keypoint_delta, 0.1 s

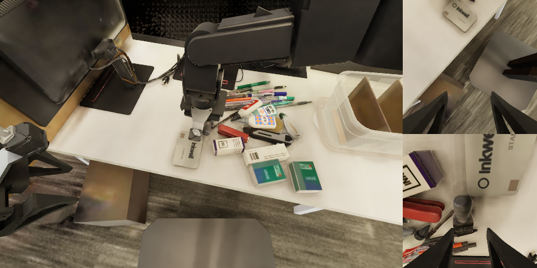R 10 409 293, 4 99 15, -98 0 20, 42. L -217 291 74, 43 87 24, 49 0 -87, 56. Base. Camera 461, 0 87 50, 100 0 0

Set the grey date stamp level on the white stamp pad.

R500506502499502496490499498 L500500500502500496498500504 B500500500
